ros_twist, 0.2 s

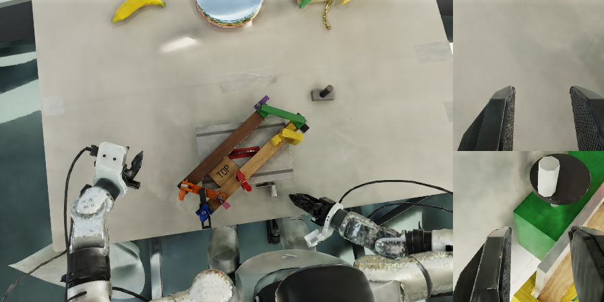R 167 -75 60, 51 66 -55, 0 64 77, 29. L 297 291 170, 70 -30 -65, -39 -92 0, 28. Camera 176 101 833, 16 -2 -99, -10 -99 0

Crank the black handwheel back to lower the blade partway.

right_twist: {linear: {x: 0.002, y: 0.039, z: -0.006}, angular: {x: -0.13, y: 0.01, z: 0.07}}
right_gripper: {position: 0.030}
left_twist: {linear: {x: 0.000, y: 0.000, z: 0.000}, angular: {x: 0.00, y: 0.00, z: 0.00}}
left_gripper: {position: 0.029}
